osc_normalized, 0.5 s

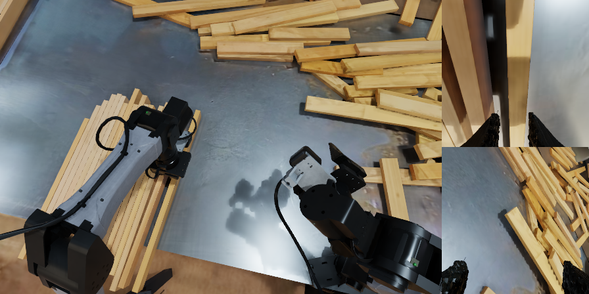R 250 -225 249, 84 -20 -50, 27 -65 71, 70. L 323 102 74, -13 5 -99, -44 -90 1, 24. Camera 141 6 750, 32 -7 -94, -18 -98 1

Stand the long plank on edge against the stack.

[0.000, 0.000, 0.000, 0.000, 0.000, 0.000, -0.49, -0.180, -0.069, -0.195, 0.246, -0.200, -0.007, 0.94]
